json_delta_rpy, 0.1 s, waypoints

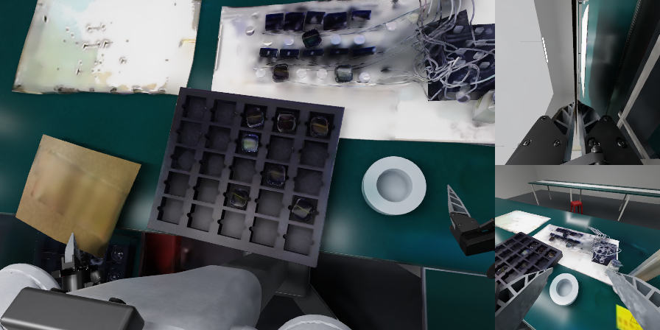R 246 -404 323, 75 29 -59, 37 -93 2, 82. L 62 453 67, 95 31 0, 0 0 -100, 2. Camera 166 -196 879, 14 23 -96, 10 -97 -22

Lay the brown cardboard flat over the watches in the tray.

{"left": {"position": {"x": 3.6, "y": -7.6, "z": 27.5}, "rotation": {"roll": -0.6, "pitch": 0.4, "yaw": 0.1}, "grip": 0.00}}
